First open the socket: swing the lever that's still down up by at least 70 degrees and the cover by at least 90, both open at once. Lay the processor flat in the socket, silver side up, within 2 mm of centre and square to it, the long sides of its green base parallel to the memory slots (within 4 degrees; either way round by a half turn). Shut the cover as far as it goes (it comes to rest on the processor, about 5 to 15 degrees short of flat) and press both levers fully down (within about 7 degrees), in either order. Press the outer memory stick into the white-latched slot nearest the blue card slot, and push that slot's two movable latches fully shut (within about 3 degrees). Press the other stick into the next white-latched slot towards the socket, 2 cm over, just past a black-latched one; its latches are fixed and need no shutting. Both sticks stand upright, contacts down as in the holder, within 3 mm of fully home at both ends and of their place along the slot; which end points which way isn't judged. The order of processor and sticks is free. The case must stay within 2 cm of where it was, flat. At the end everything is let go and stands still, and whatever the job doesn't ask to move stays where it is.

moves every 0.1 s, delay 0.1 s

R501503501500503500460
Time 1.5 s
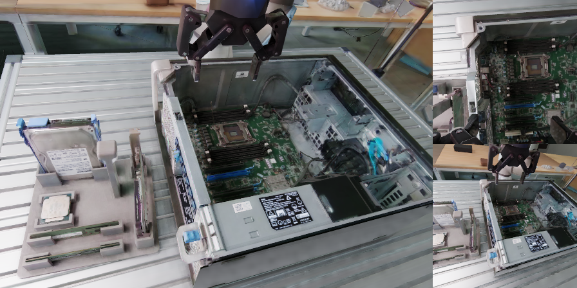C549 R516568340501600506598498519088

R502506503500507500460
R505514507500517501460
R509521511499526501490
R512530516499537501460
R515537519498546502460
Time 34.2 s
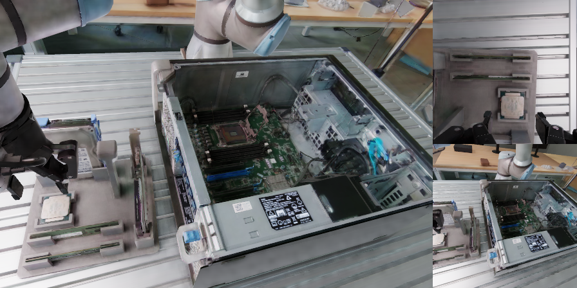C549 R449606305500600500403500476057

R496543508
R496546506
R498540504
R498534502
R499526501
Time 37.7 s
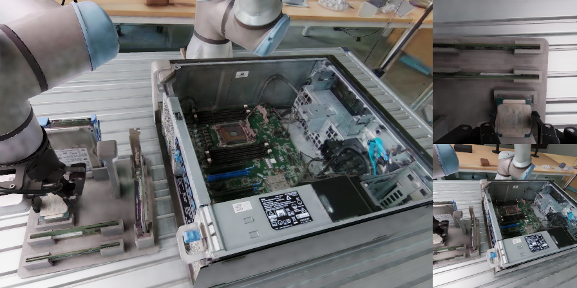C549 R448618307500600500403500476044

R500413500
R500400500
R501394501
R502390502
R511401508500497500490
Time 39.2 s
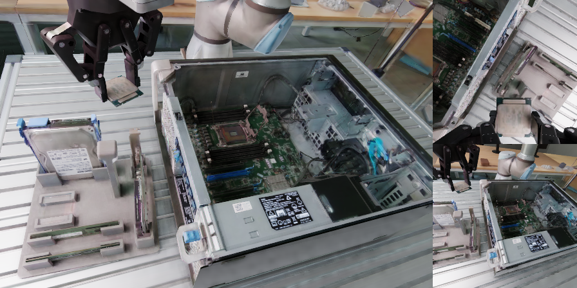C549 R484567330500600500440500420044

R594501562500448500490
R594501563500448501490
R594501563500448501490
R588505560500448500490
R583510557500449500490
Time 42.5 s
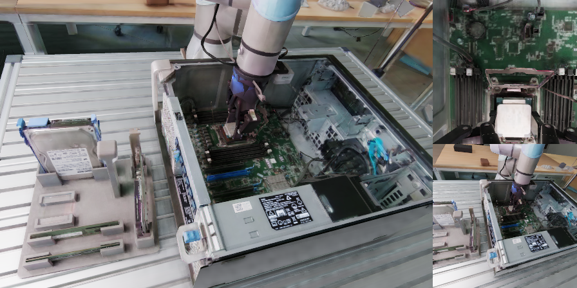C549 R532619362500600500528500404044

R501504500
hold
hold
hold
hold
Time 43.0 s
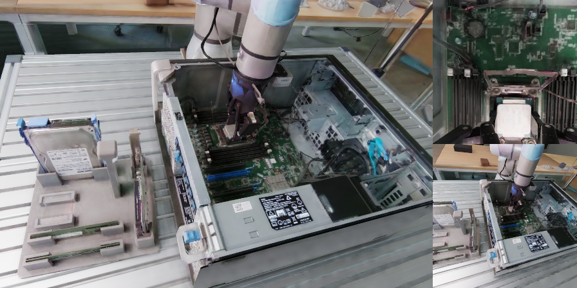C549 R532620362500600500528500404044

hold
hold
R500500499
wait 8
R500500500
R500500499
hold
hold
hold
hold
hold
R500499500500500500514
R500499500500500500508
R500499500500500500508
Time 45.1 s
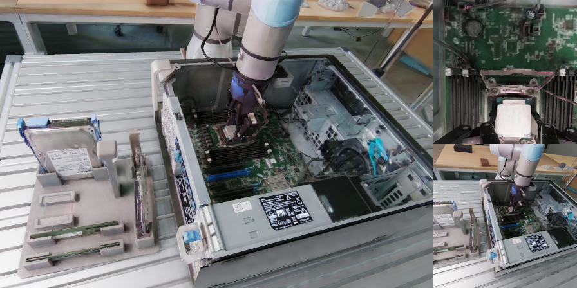C549 R532620362500600500528500404044

R500499500500500500508
R500494500
R500489500
R500476500
R500465500
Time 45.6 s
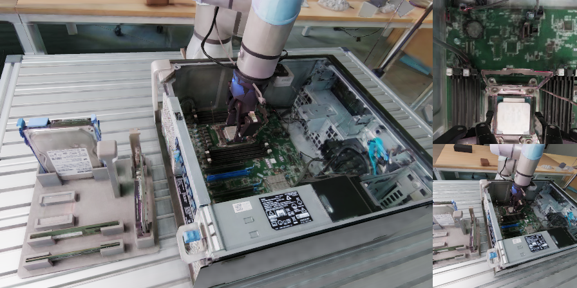C549 R532618362500600500528500404052

R500463500
R500465500
R499474501
R499484501
R499491501
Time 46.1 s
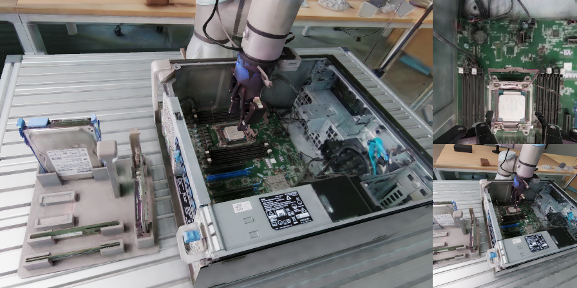C549 R532608362500600500528500404052

R499496500
R499498500
hold
hold
hold
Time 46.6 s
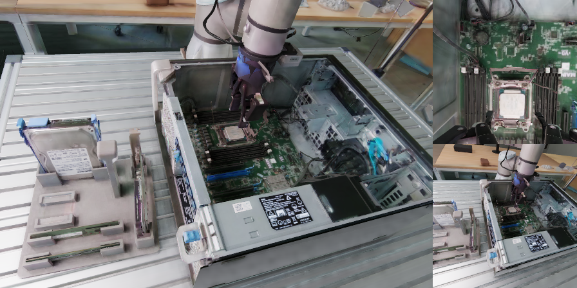C549 R532607362500600500528500404052

hold
R500508500
R500515501
R500526501
R500535503
R500534503
R500530503
R500524502
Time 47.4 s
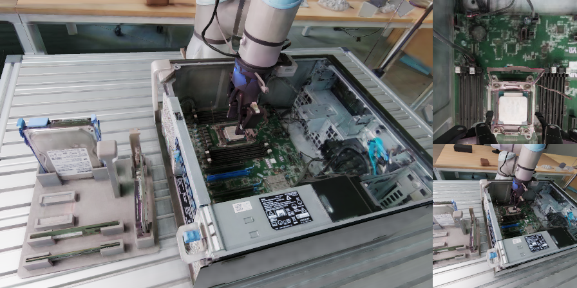C549 R532615362500600500528500404052

R501520502
R501514501
R501509501
R501506501
R501503501
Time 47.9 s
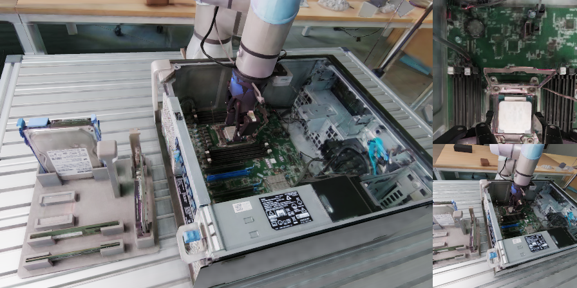C549 R531619362500600500528500404052

R501502501
R501502501
R501501501
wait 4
R500500500500500500488
R500500500500500500488
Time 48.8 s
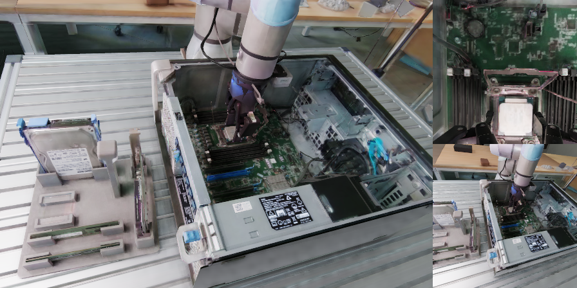C549 R532620362500600500528500404052

R500500500500500500488
hold
hold
hold
hold
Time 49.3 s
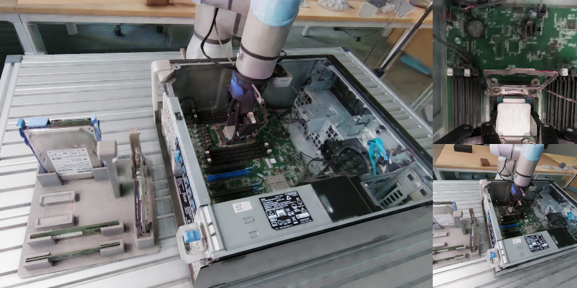C549 R532620362500600500528500404043

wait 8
R500500500500500500510
R500499500500500500510
R500499500500500500510
R500499500500500500510
R500493500
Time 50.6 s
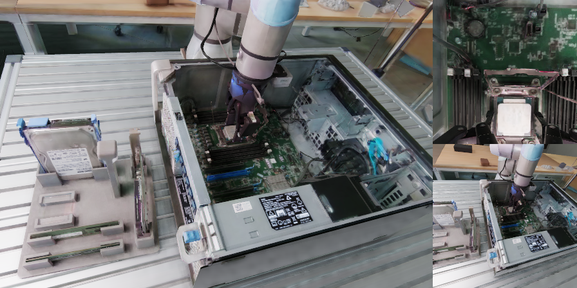C549 R532620362500600500528500404052

R499488499
R499476499
R499465499
R499463499
R500464499
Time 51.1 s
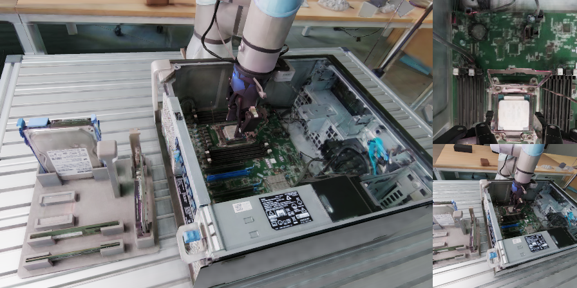C549 R532614362500600500528500404052

R500474500
R500483500
R500490500
R500495499
R499497499
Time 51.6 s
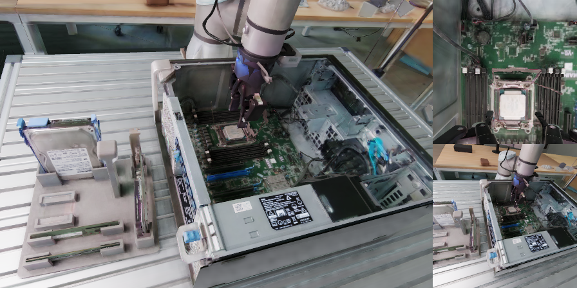C549 R532608362500600500528500404052

hold
hold
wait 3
R501495500
R502488499
R504472499
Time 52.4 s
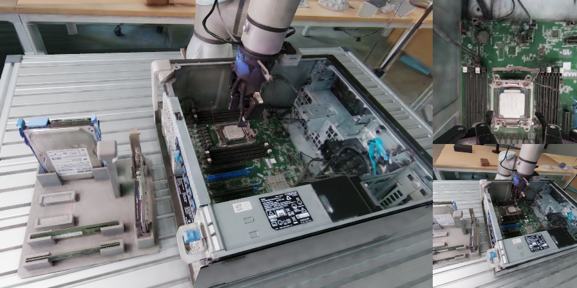C549 R532607362500600500528500404052

R506457498
R514454499500500500477
R521455500500500500477
R539467504500500500477
R554478507
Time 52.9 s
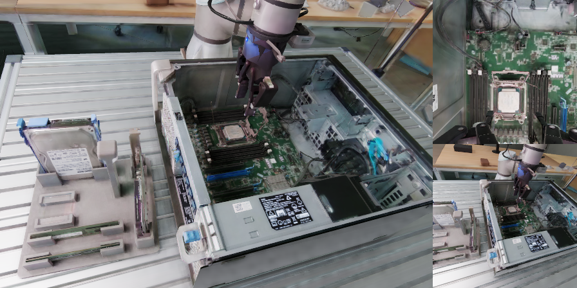C549 R535595362500600500528500404037

R561490508500500500492
R563498509
R551515508
R538528506
R522537503
